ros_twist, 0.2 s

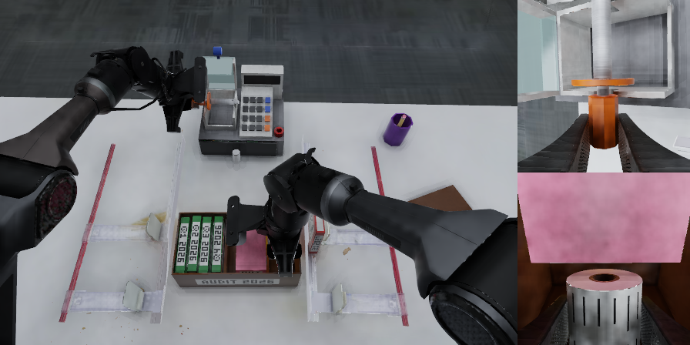R 256 -85 77, -1 -9 -100, 100 0 -1, 46. L 567 102 115, 47 -31 -83, -86 4 -50, 19. Camera 13 -38 692, 54 0 -84, 0 -100 0

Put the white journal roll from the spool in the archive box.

right_twist: {linear: {x: 0.001, y: 0.002, z: -0.082}, angular: {x: 0.00, y: 0.00, z: 0.00}}
right_gripper: {position: 0.035}
left_twist: {linear: {x: -0.003, y: 0.001, z: -0.001}, angular: {x: 0.00, y: 0.00, z: 0.00}}
left_gripper: {position: 0.005}
